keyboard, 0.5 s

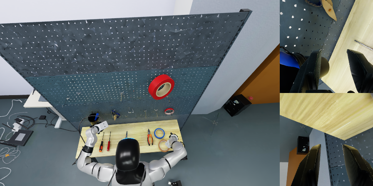R 291 1092 396, 32 81 48, -72 -12 68, 30. L -311 926 430, 16 74 65, 42 55 -73, 36. Camera 1198, -1 77 63, 100 1 0

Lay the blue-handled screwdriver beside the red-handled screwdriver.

L> a28 r29 w15 i6 q15 l13
